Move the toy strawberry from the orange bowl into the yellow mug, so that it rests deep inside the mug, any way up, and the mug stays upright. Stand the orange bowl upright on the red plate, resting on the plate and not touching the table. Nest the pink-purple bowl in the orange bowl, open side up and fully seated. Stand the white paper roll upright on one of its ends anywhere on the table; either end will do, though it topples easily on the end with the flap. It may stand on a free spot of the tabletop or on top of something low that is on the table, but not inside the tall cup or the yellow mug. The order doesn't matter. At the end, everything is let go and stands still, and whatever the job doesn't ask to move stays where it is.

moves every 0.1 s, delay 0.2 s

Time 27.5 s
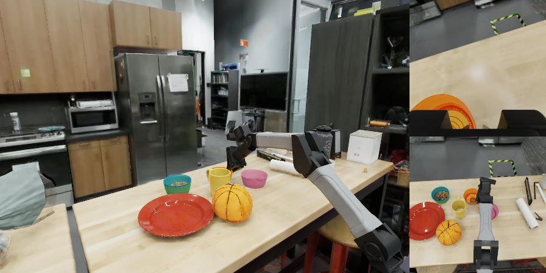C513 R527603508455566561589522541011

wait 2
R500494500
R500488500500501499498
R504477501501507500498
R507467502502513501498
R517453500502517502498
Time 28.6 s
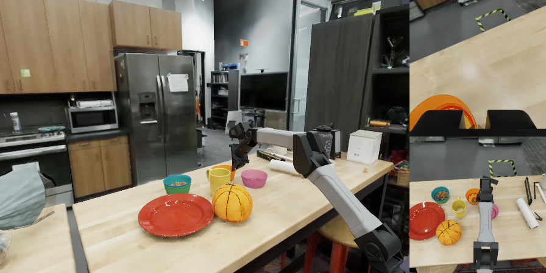C513 R533598507468570563595520526003

R512421475506500505498
R505428460503495503498
R492439454503491502498
R482447454503488503498
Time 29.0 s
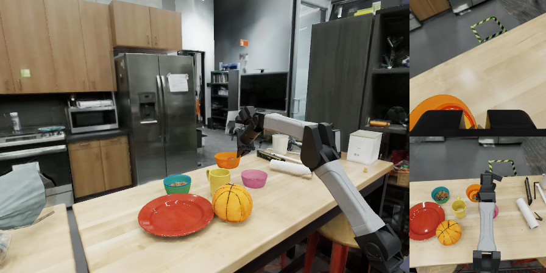C513 R538580502470568567595521521003

R472456453503486503498
R478471465502488502498
R479481467501488502498
R478484467501488502498
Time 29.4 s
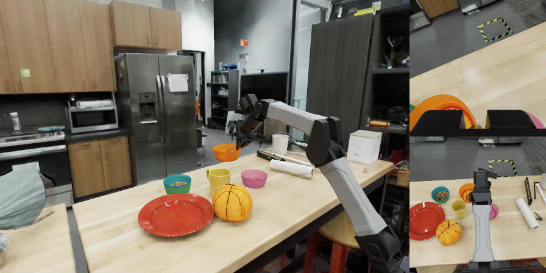C513 R534568490465567565593521529003

R473481463502487503498
R478475472504489504498
R473473469505488505498
R471474469505487506498
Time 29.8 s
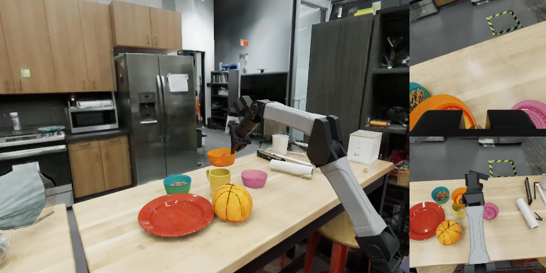C513 R527571481461571559591519537003

R468478466505486506498
R474477476505489506498
R470478475505488507498
R468479476506488508498
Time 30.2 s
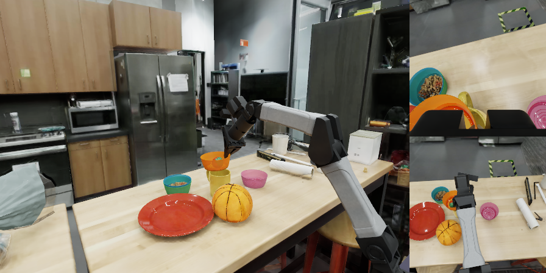C513 R519571472455572554586519546003

R464482472506487508498
R472481478505489507498
R469481476505488508498
R467482477505488508498
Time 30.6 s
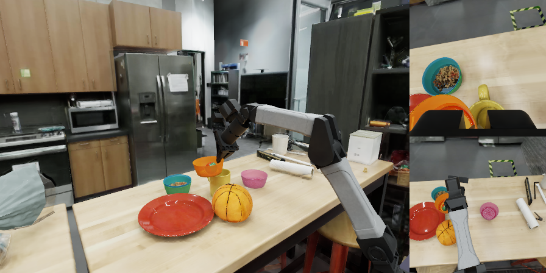C513 R511574464451572549582519555003

R463487474505487508498
R471487481505489507498
R469495478504488507498
R468500479503487507498
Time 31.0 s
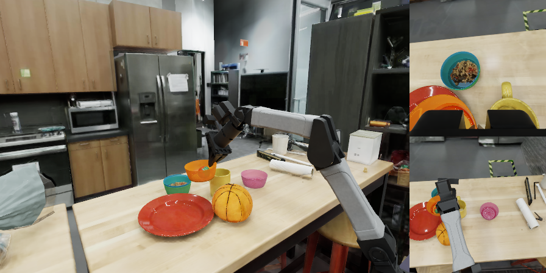C513 R503574457445571544576520562003

R465506476503486506498
R471499483503488507498
R468505482503487507498
R468514482502486506498
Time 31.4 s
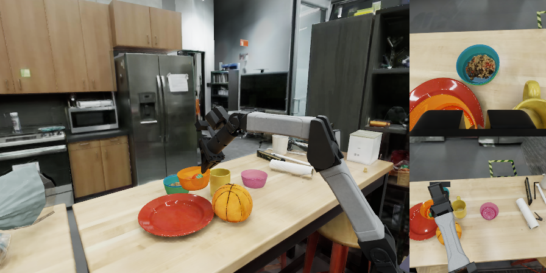C513 R496578450440570539569520570003

R466522480502485505498
R467529480502484504498
R470529482502484505498
R474522486502485506498
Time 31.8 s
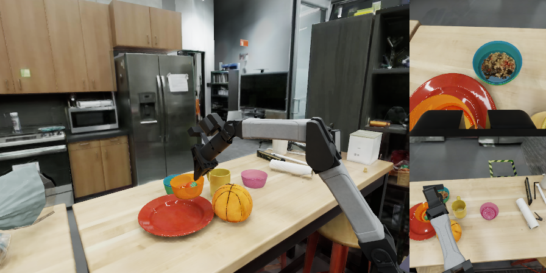C513 R490584444436569532561521577003

R479516492502487507498
R481509496503489507498
R483507497503490507498
R484505497502491507498
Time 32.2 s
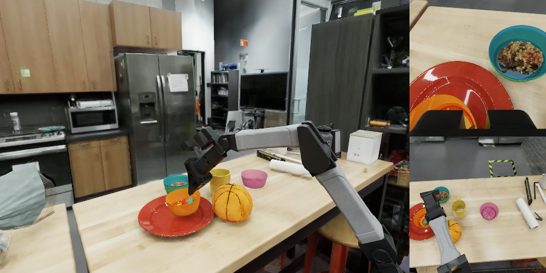C513 R485594439433571524552521583003

R487505497502492506498
R488505498502493505498
R489505498501493505498
R490505499501493505498
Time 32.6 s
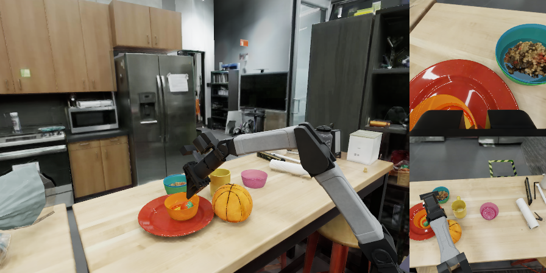C513 R484598439431569521547521586003

R491506498501493505498
R491505498501494504498
R491502498501495504498
R492501499501496504498
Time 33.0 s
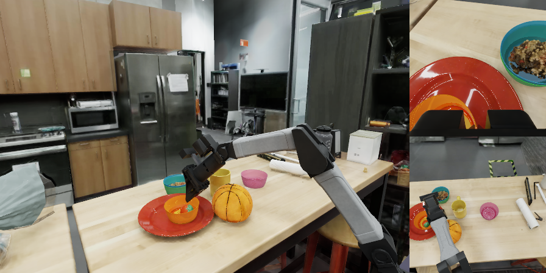C513 R483600438430569518543521588003

R493501500501496503498
R494501499501496503498
R494501499501497503498
R494501499501497503498
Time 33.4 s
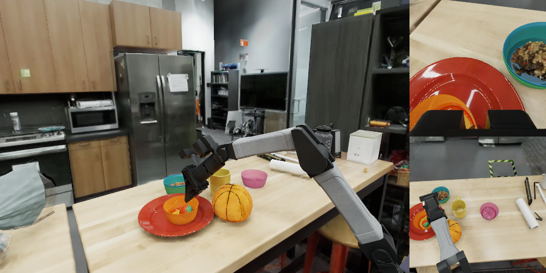C513 R482600438429568517542522588003

R495501499500498502498
R497501500
hold
hold
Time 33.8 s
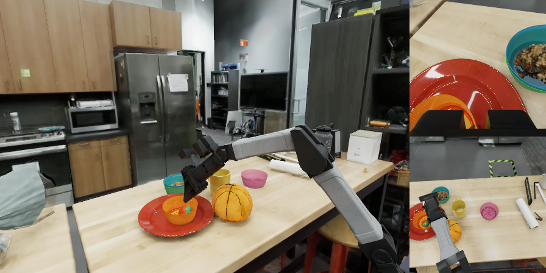C513 R481601438427566516540522589003

hold
hold
R500499500501500500522
R500499500500500500522
R500499500500500500520
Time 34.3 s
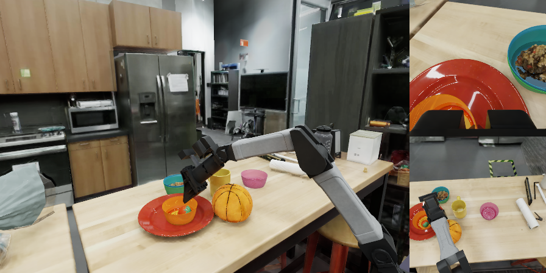C513 R481601438426566516539522589003

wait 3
R502491500
R505484499
R508477498501500499500
R511469498502500497500
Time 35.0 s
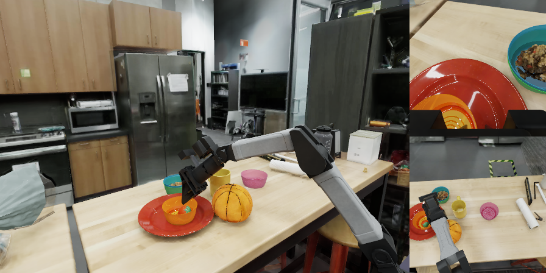C513 R481601438427566516539522589025

R514463496504499495500
R517460494506499493500
R522463482508498490532
R525466472508498488532
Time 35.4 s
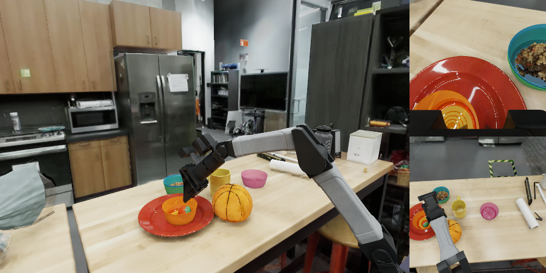C513 R483598437429569515539521590025

R520468473507498490521
R517468474507499492500
R516469480507500494500
R517471482506501494500
